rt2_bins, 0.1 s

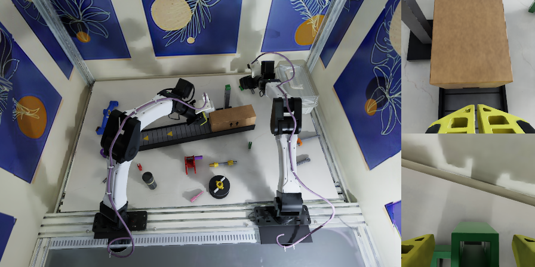R 685 -271 47, 76 30 -58, 36 -93 -1, 65. L 404 -31 96, 11 -63 -77, -99 -17 0, 0. Camera -196 -23 941, 53 1 -85, -3 -100 -3

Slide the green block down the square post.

0 128 128 128 128 128 128 86 128 128 128 128 128 128 255
